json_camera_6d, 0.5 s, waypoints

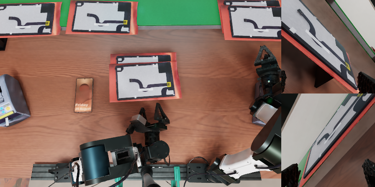R 465 -150 784, 3 -94 35, 63 29 72, 75. L 38 58 812, -1 -93 38, 68 -28 -67, 80. Camera 910, 0 -33 -94
{"right": {"position": [0.465, -0.150, 0.784], "rotation": [0.775, -0.195, -0.601, 0.631, 0.288, 0.721], "gripper": 0.075}, "left": {"position": [0.038, 0.058, 0.812], "rotation": [-0.730, -0.251, -0.635, 0.683, -0.283, -0.673], "gripper": 0.080}}

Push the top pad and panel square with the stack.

{"right": {"position": [0.465, -0.149, 0.784], "rotation": [0.774, -0.194, -0.602, 0.632, 0.288, 0.719], "gripper": 0.075}, "left": {"position": [0.028, 0.052, 0.823], "rotation": [0.022, -0.384, -0.923, 0.999, -0.033, 0.037], "gripper": 0.080}}
